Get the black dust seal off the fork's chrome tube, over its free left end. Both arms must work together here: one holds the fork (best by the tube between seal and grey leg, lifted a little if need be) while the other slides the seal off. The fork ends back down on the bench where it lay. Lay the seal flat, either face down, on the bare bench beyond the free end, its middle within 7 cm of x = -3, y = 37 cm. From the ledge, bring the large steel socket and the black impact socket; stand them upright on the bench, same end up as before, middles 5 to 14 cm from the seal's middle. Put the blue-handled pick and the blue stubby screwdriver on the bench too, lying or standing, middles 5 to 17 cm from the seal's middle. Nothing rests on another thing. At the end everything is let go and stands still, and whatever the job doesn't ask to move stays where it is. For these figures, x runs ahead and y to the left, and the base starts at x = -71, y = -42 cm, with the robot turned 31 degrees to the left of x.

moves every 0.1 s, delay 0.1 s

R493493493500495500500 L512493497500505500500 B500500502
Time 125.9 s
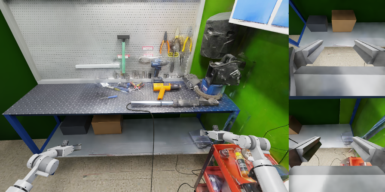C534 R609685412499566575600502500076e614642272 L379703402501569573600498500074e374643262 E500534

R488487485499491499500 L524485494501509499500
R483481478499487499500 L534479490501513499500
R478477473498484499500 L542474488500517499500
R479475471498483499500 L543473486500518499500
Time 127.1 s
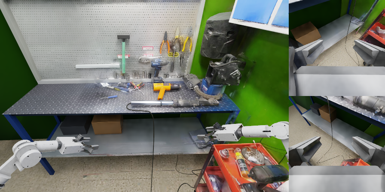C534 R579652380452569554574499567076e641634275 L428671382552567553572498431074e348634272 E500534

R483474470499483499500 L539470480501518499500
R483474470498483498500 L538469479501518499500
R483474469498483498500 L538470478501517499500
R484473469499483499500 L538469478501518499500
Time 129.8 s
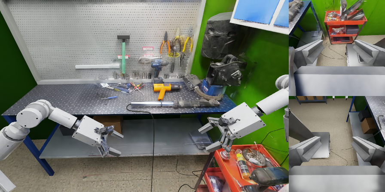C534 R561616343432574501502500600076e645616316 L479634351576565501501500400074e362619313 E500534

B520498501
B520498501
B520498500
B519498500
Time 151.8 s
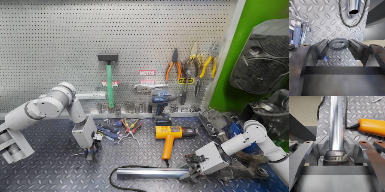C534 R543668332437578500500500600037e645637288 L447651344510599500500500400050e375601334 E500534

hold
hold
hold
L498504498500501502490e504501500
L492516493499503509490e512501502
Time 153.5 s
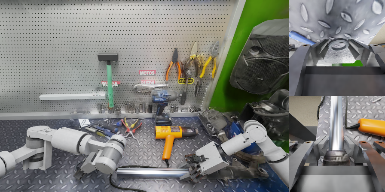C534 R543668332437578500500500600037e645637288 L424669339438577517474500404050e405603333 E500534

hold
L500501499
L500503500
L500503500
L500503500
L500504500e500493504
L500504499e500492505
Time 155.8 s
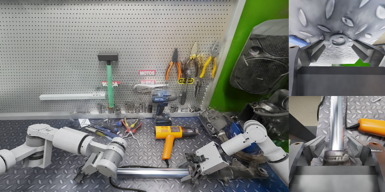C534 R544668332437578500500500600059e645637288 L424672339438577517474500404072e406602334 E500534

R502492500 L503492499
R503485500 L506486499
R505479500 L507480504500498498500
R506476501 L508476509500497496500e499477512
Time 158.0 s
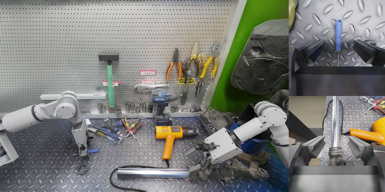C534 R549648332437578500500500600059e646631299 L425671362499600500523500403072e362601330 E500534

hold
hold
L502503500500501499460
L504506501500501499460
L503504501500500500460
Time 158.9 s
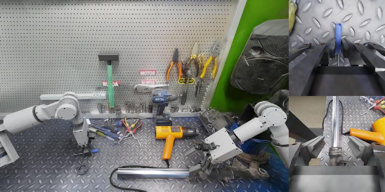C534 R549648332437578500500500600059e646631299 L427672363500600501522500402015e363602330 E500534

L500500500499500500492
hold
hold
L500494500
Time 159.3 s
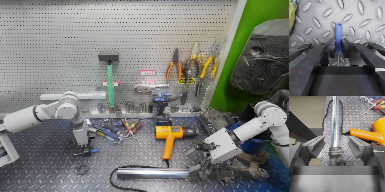C534 R549648332437578500500500600059e646631299 L427672363500600500522500402015e362601330 E500534

L499486500
L491475492
L483467483
L488480489
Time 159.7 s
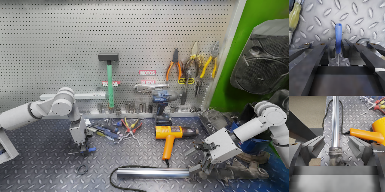C534 R549648332437578500500500600059e646631299 L423663359500600500522500402015e361599330 E500534

L497496498
hold
hold
L488506497e487503492
L460520487e460507475
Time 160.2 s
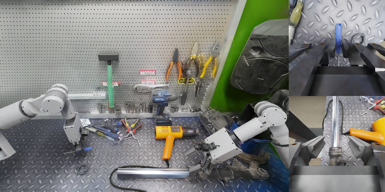C534 R549648332437578500500500600059e646631299 L421662358500600500522500402015e354598327 E500534

L440527479e442507460
L449521480500500501490e453502465
L477509490e480500484
L494502498
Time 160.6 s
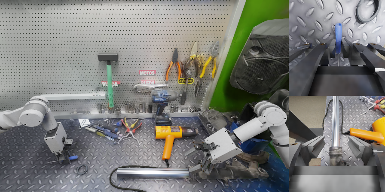C534 R548648333437578500499500600059e646631300 L402670350499600500522500402015e340600317 E500534

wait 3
L500501500
L500503500
L501504500
L501503500
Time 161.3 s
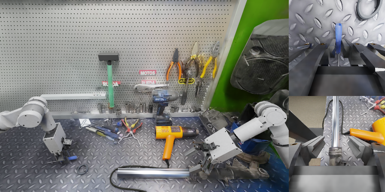C534 R549648332437578500500500600059e646631299 L403670351500600500521500402015e339600316 E500534

L500503500
L500504500
L500504500
L500503500
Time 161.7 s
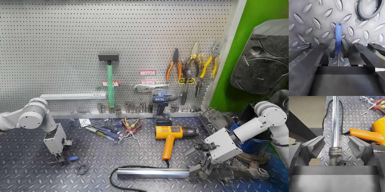C534 R549648332437578500500500600059e646631299 L403672351500600500521500402015e339601316 E500534

L500503500e503507498
L500504500e503508497
L500500500
L500500500
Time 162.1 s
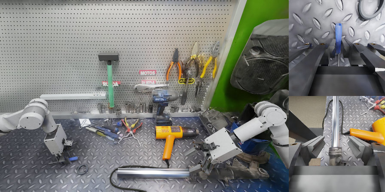C534 R549648332437578500500500600059e646631299 L403672351500600501521501402015e340602315 E500534

L500501500
L500499500
L500498499
hold
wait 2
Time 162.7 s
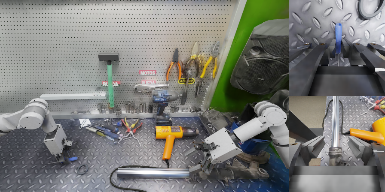C534 R549648332437578500500500600059e646631299 L402672351500600500521500402015e340602315 E500534

hold
L500500500500500500531
L500500500500500500531
L500499500500500500525
L500499501500500500507
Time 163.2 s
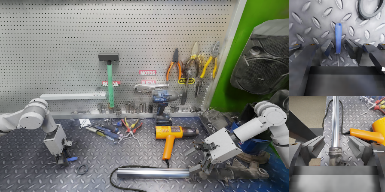C534 R549648332437578500500500600059e646631299 L402672351499600500521500402043e340602316 E500534

L500491501
L500482500
L507473508
L514466515
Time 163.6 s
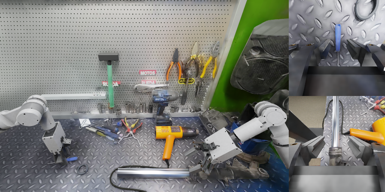C534 R549648332437578500500500600059e646631299 L403665351499600500521500402043e343599319 E500534

L522462523
L527461527e535486531
L528460529e537482530
L528460529
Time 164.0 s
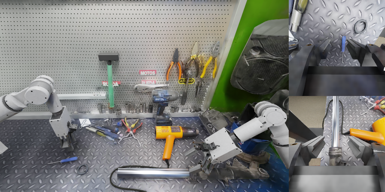C534 R549648332437578500500500600059e646631299 L413649362499600500522500402043e355592331 E500534

L528461528
L528461528
L516477516
L505493504
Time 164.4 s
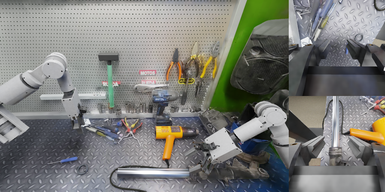C534 R549648332437578500500500600059e646631299 L424635373500600500522500402043e367584340 E500534

hold
hold
hold
L507503504500499499500e503501501
L526513518501496495500e512505502
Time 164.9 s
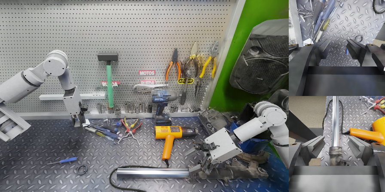C534 R549648332437578500500500600059e646631300 L424635373500600500522500402043e370583340 E500534

L546526534502493491500e523510502
L557536547503490489500e532513502
L558542555505489490500e537515501
L551544556507490492500e538514500
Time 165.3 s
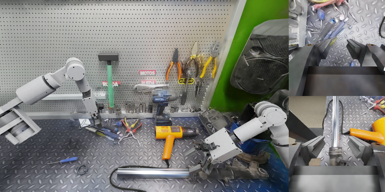C534 R549648332437578500500500600059e646631299 L447649393515599507536501407043e380587341 E500534

L540542551508492494500e534513498
L527534540507494497500e528510497
L515520524504497499500e518505498
L506507508e507502499
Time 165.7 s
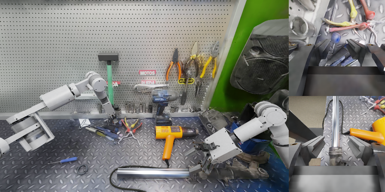C534 R549648332437578500500500600059e646631299 L459664410519597517544507410043e391592341 E500534

L502501501
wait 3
L500501501
L501503501
L501503501
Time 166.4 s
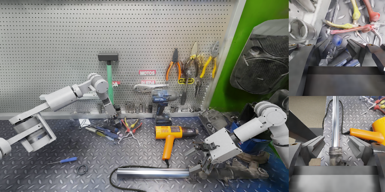C534 R549648332437578500500500600059e646631299 L459664411519597518544508411043e393592340 E500534

L501503502
L501503501
L501503501
L501504501
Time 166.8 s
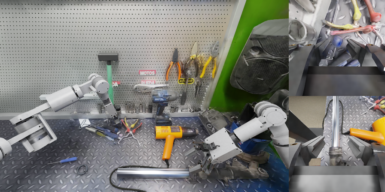C534 R549648332437578500500500600059e646631299 L459665412519597518544508411043e394592340 E500534

L501503501
L501503502
L501503502
L501503501
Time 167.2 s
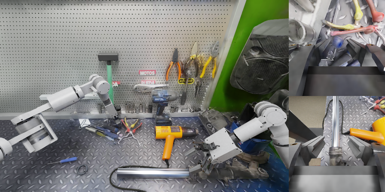C534 R549648332437578500500500600059e646631299 L460667412519597518544508411043e395592340 E500534

L501504501
L501503501
L501503501
L501504501
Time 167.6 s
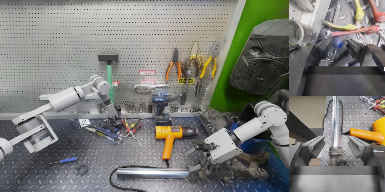C534 R549648332437578500500500600059e646631299 L460668413519597518544508411043e395593340 E500534

L501503501
L501503501
L501504501
L501504500
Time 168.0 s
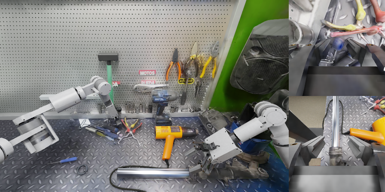C534 R549648332437578500500500600059e646631299 L461669413519597518544508411043e396593340 E500534

L501503500
L500503501
L500504501
L501504501
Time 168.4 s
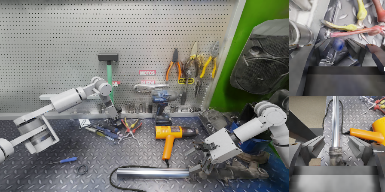C534 R549648332437578500500500600059e646631299 L461670413519597518544508411043e397593340 E500534

L501502500
hold
hold
hold
L500501500501500500476
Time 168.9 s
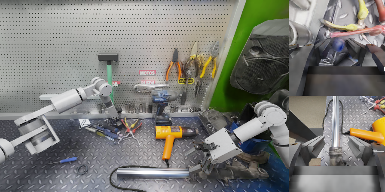C534 R549648332437578500500500600059e646631299 L461671413519597518544508411043e397593340 E500534

L500501500501500500476
L500501500500500500484
L500500500500500500487
L500500500500500500487
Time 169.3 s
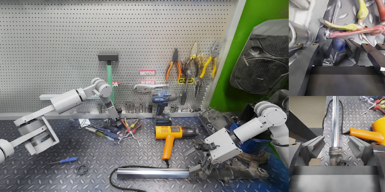C534 R549648332437578500500500600059e646631299 L461671413519596518544508411033e396594340 E500534

L500500501500500500487
L499494499
L497489497
L497483489
L498478480
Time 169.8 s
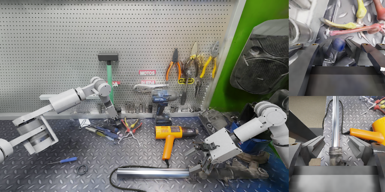C534 R549648332437578500500500600059e646631299 L460667411519597518544508411033e394594340 E500534

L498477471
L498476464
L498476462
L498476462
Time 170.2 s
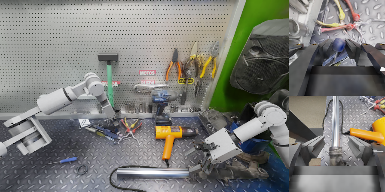C534 R549648332437578500500500600059e646631299 L460656396519597518544508411033e387595339 E500534

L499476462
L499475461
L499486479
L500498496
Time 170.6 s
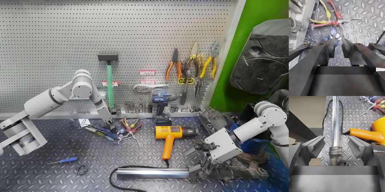C534 R549648332437578500500500600059e646631299 L460646382519596518544508411017e384595338 E500534

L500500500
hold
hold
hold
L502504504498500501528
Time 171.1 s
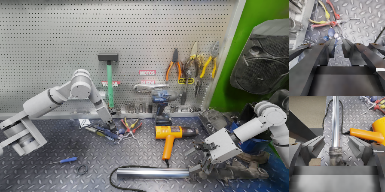C534 R549648332437578500500500600059e646631299 L460646382519596518544508411017e384595339 E500534

L504508508497501502528
L505508509497501503519
L505507509497501503500
L505507509497501502500
